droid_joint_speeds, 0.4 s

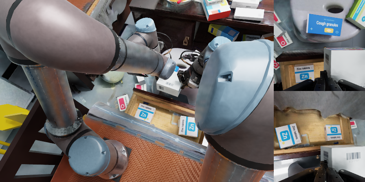R joints 101 -59 119 -143 -68 17, 436 74 403, -16 34 -93, 13 94 32, 0. L joints 74 -65 125 -142 -102 169, 443 208 405, -20 -15 -97, -4 -99 16, 0. Camera 66 -2 1217, 30 32 -90, 38 -91 -19

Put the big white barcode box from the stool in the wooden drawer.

[-0.03, 0.40, 0.28, -0.47, 0.10, -0.12, 1.00, -0.04, 0.50, 0.34, -0.74, -0.20, -0.13, 1.00]
